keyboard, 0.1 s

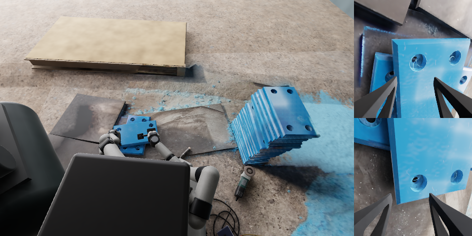R -181 1231 637, -18 93 31, -18 -34 92, 55. L -447 1229 596, -17 93 33, -17 -36 92, 56. Camera 1349, 2 83 56, 100 -2 0

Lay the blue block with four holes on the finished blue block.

-
